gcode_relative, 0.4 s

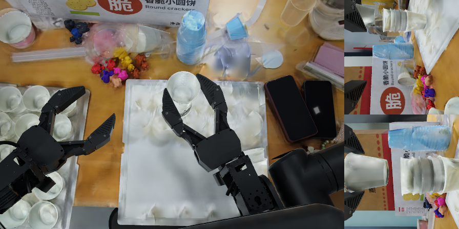R 357 -23 213, 96 27 -4, -27 96 1, 65. L 364 150 178, 60 -76 -26, 79 62 0, 84. Camera 159 34 798, 24 -4 -97, -18 -98 0

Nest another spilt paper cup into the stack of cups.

T1 G91 G1 X5.5 Y5.3 Z-5.1 A0.1 B-2.1 C0.2 S60.1
T2 G91 G1 X0.0 Y0.0 Z0.0 A0.0 B0.0 C0.0 S84.4
